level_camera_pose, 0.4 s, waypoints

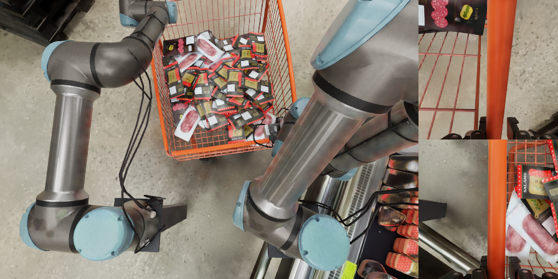R 245 918 244, 0 100 -1, -14 1 99, 27. L -355 870 926, -9 84 53, -98 0 -18, 26. Camera 1616, -4 97 26, 100 5 0
R561729311500600499486501599027 L411718482491584553402500482026

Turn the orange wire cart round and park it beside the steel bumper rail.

R563729335500600500462500593027 L375717461478584550409500458025
